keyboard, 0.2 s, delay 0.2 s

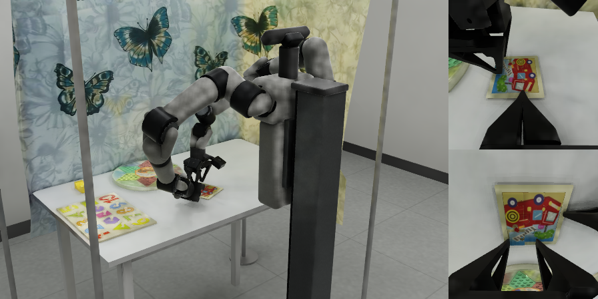R -98 791 1824, -1 100 -3, -50 -3 -87, 47. L -91 802 1736, 41 53 74, 87 3 -50, 0. Camera 818, 0 34 94, 100 0 0

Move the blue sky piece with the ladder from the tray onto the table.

R> a1 s1
